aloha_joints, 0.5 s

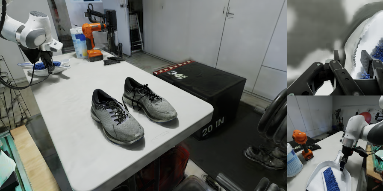R joints 15 18 35 -129 16 160 30, 373 485 39, -2 39 -92, -2 92 39, 42. Camera 145 -606 436, 57 63 -53, 73 -68 -3
[0.256, 0.322, 0.612, -2.251, 0.285, 2.796, 0.523, 0.47]

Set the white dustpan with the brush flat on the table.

[0.290, 0.327, 0.582, -2.250, 0.243, 2.822, 0.574, 0.47]
